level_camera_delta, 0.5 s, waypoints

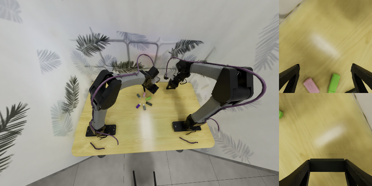R 271 570 384, -35 94 0, 46 17 87, 52. L 123 578 360, 39 90 19, 68 -15 -71, 79. Camera 645, 2 88 48, 100 -3 0

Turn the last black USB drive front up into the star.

R464447467438590526494 L552456519564563465501
